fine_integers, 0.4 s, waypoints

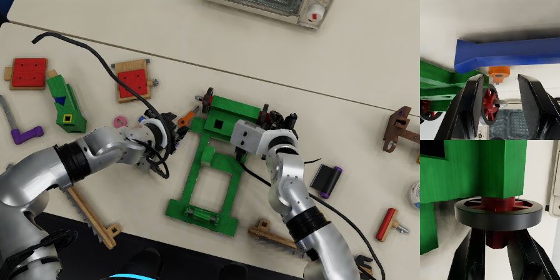R 424 -106 24, 73 21 -65, 67 -6 74, 16. L 371 78 17, 57 -31 -76, 49 87 1, 32. Camera 143 -40 808, 25 6 -97, 23 -97 0
42369,-10637,2393,17545,18169,10062,1575,37122,7809,1739,6218,23693,-2199,3177

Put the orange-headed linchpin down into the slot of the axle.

42385,-10638,2393,17538,18161,10085,0,37271,7758,1168,6214,23678,-2179,3294
